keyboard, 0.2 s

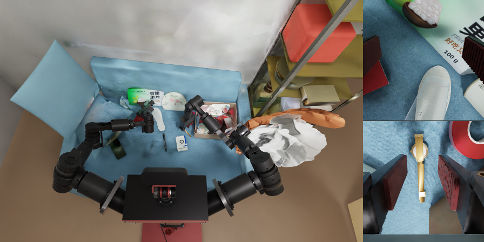R 58 1438 680, -1 100 9, 76 -5 65, 35. L -253 1368 827, -21 73 65, 75 -31 59, 85. Camera 1491, 2 89 46, 100 -2 0

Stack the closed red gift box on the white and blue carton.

L> a12 f31 s35 k10 q10 l5
